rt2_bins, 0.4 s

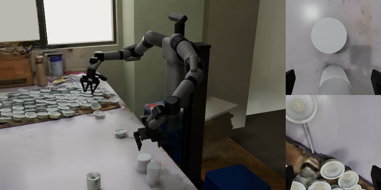R 490 -223 179, 24 27 -93, 63 68 36, 90. L 375 518 144, -3 -30 -95, -100 5 1, 89. Camera 845 1693 849, -33 -88 -34, -94 35 0

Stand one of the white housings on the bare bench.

0 110 148 93 106 152 137 2 128 128 128 128 128 128 3
